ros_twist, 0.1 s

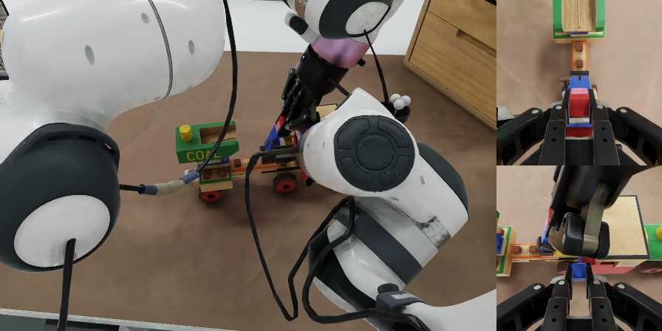R 438 -45 174, 63 12 -77, 19 -98 0, 17. L 497 -3 174, -9 40 -91, 98 20 -1, 23. Camera -7 -2 703, 61 9 -79, 9 -100 -4

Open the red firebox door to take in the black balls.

right_twist: {linear: {x: -0.003, y: -0.003, z: -0.002}, angular: {x: 0.00, y: 0.00, z: 0.00}}
right_gripper: {position: 0.000}
left_twist: {linear: {x: -0.006, y: 0.034, z: 0.003}, angular: {x: -0.51, y: -0.10, z: -0.02}}
left_gripper: {position: 0.000}
